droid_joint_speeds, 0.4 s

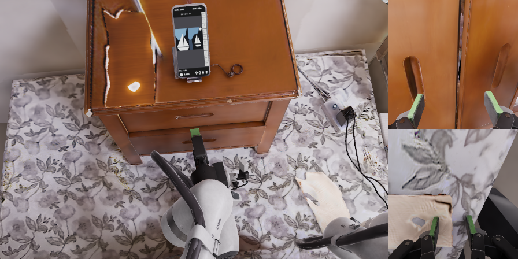R joints -27 -1 -2 -174 9 168 33, 235 -450 16, -5 7 -100, -94 -34 2, 40. L joints 38 -36 -77 -142 80 158 -40, 496 18 300, 92 18 -34, -33 -7 -94, 85. Camera 147 -17 1348, 34 4 -94, -1 -100 -4

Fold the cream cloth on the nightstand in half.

[0.01, 0.00, -0.01, 0.00, -0.01, -0.01, 0.01, 0.53, 0.01, 0.00, 0.00, 0.00, 0.00, 0.01, -0.01, 0.00]
